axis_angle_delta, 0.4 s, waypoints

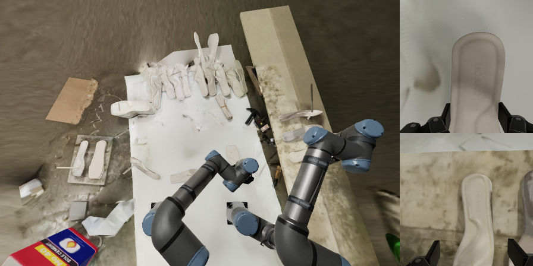R 368 -620 320, -18 -3 -98, 97 18 -18, 87. L 301 -251 71, 0 0 -100, -20 98 0, 64. Camera 286 -2 1215, 21 0 -98, 0 -100 0

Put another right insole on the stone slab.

right position: 0.0 0.0 0.0; gripper: 8.8
left position: 0.1 2.6 11.0; rotation: 0.41 0.39 -0.82 0.6; gripper: 2.4
